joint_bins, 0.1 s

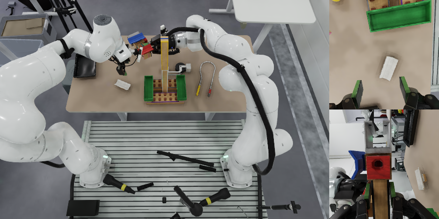R joints 18 41 7 -86 92 99 -37, 580 111 188, -25 97 2, 1 2 -100, 32. L joints -48 -16 24 -133 7 123 66, 444 218 176, 6 -6 -100, -100 7 -6, 67. Camera -192 -1 1043, 41 1 -91, 0 -100 -1

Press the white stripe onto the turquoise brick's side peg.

128 128 128 128 128 128 128 2 128 130 131 125 128 132 135 206
